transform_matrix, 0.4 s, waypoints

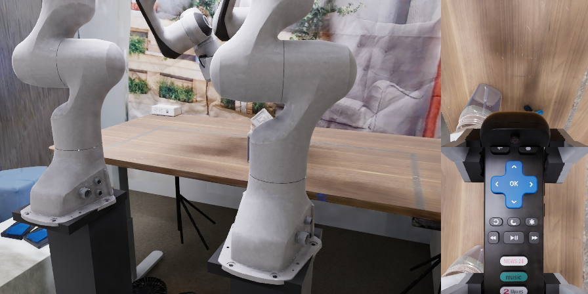R 564 7 231, 1 0 -100, 100 3 1, 41. L 561 93 231, 1 -50 -87, 100 3 0, 41. Camera -679 -429 417, 88 39 -29, 40 -92 0
right matrix: -0.034 0.999 0.005 0.564 0.999 0.034 -0.003 0.007 -0.003 0.005 -1.000 0.231; gripper: 0.041
left matrix: -0.031 0.999 0.012 0.561 0.865 0.033 -0.501 0.093 -0.501 -0.005 -0.866 0.231; gripper: 0.041

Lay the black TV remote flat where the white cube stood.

right matrix: -0.042 0.999 0.003 0.563 0.999 0.042 -0.004 0.006 -0.004 0.003 -1.000 0.230; gripper: 0.069
left matrix: -0.029 1.000 0.013 0.561 0.865 0.031 -0.501 0.095 -0.501 -0.003 -0.865 0.231; gripper: 0.000
